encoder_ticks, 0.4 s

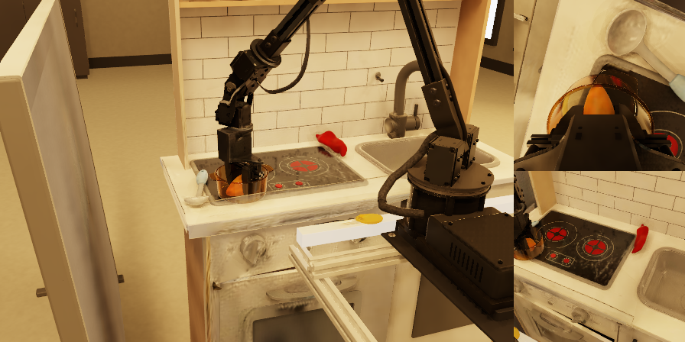R joints 38 25 21 2 43 -77, 251 192 91, -1 -2 -100, 92 39 -2, 28. Camera -479 381 442, 88 -26 -40, -28 -96 1
2478,2336,2289,2069,2539,1173,28

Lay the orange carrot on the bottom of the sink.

2478,2296,2280,2062,2583,1177,17
